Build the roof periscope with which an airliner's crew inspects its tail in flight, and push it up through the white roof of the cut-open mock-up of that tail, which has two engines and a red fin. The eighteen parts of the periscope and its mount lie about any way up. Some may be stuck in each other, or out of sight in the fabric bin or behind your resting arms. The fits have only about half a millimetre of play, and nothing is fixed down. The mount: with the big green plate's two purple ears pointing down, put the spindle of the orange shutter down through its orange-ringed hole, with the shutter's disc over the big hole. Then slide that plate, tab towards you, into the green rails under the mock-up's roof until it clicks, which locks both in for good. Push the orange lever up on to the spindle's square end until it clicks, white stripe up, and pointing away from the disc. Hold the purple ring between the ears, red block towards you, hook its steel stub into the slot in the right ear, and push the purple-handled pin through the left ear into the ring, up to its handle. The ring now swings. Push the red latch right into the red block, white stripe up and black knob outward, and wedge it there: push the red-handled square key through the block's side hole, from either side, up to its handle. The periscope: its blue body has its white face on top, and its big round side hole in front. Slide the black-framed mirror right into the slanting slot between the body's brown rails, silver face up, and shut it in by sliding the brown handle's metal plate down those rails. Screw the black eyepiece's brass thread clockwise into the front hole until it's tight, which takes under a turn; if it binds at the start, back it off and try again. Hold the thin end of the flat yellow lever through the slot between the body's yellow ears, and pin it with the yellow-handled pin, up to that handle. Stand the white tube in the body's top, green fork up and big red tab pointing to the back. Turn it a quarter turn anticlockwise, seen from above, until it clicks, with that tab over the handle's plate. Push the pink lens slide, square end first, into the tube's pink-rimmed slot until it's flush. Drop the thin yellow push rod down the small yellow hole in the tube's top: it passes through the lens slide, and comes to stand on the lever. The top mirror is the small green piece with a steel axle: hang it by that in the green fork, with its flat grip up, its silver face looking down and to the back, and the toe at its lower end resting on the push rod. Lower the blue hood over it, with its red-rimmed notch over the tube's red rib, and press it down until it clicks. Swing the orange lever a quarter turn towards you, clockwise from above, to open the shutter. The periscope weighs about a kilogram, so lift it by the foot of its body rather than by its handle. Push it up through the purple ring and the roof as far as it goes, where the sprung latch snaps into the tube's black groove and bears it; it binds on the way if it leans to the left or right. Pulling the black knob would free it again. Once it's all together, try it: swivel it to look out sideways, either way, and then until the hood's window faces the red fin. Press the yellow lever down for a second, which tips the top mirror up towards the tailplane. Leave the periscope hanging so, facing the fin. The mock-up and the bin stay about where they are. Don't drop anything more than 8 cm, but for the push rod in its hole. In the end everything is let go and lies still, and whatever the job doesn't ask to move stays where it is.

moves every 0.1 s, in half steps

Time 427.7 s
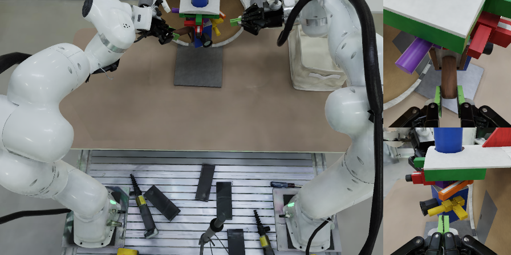C566 R533724451404526507508501600000e604667334 L484736448568567530541499409024e406662321

L508498481502474501490
L510498480502474501490
L511500481502476501490
L510500483500476500490
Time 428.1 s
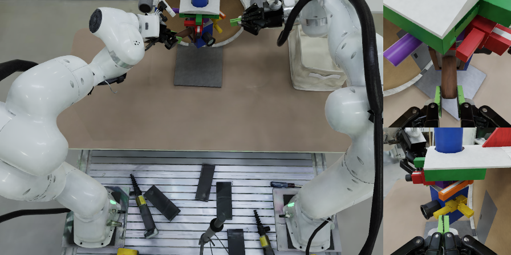C566 R533724451404526507508501600000e604667334 L486736445562567541555500416024e405661316

L512498484500476500490
L512498484500476500490
L509498487502480501490
L507498490502486501490
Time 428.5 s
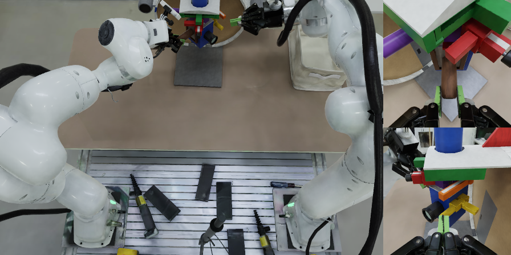C566 R533724451404526507508501600000e604667334 L488736442554567551569500427024e406661312

L506498492500488500490
L506498492500488500490
L506498492500486500490
L506498492502486501490
